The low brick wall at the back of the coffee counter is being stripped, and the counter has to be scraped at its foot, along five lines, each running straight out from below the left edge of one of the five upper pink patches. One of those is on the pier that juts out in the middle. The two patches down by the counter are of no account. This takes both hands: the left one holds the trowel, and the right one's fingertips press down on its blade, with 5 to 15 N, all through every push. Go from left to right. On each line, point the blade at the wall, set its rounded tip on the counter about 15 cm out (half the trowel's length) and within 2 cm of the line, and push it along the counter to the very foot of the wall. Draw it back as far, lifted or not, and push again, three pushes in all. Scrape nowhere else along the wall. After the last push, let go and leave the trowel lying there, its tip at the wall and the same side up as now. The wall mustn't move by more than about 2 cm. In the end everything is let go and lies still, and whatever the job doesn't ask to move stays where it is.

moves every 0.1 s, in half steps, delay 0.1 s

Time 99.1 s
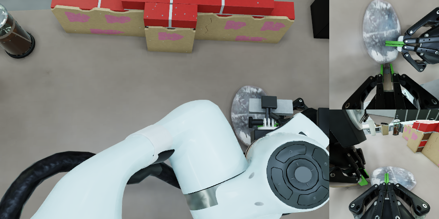C575 R550654285408537514515501599000e605533204 L549657266519597513598481496023e439549209

R507516516 L507500526
R505516516 L507500526
R505516514 L507498526
R505516514 L507498526
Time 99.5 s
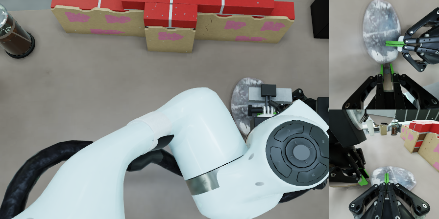C575 R551654290408537514515501599000e604534208 L550657271519597513598481496023e440551211

R505516514 L507498526
R505516516 L507500526
R505516516 L507500526
R505516516 L507500526
